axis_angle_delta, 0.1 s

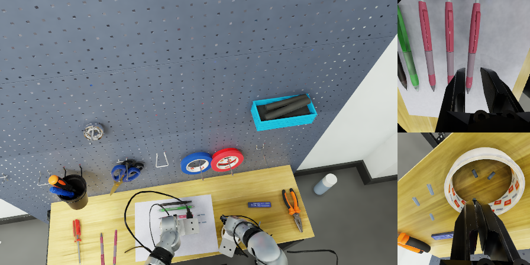R 279 -186 30, 11 -14 -98, 44 89 -8, 3. L 275 32 33, 7 -4 -100, -99 -12 -6, 19. Camera 73 -33 1132, 49 -3 -87, -5 -100 1

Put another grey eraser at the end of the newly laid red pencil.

right position: 0.1 1.2 1.9; rotation: 0.44 -0.24 -0.87 4.6; gripper: 0.0
left position: -0.3 2.4 1.5; rotation: 0.00 0.04 1.00 9.4; gripper: 2.0
